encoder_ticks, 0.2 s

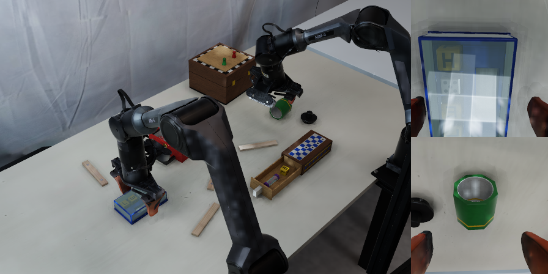R joints 24 118 -83 -31 68 -59, 386 -242 90, 12 -49 -86, 99 12 7, 76. L joints 5 122 -80 -1 56 87, 383 274 32, -3 0 -100, -100 -1 3, 92. Camera -301 715 870, 56 -54 -63, -70 -72 0
2322,3391,1108,1697,2825,1382,76,2101,3437,1143,2034,2682,3037,92

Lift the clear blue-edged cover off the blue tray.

2322,3391,1108,1697,2825,1382,76,2100,3448,1149,2030,2654,3040,92
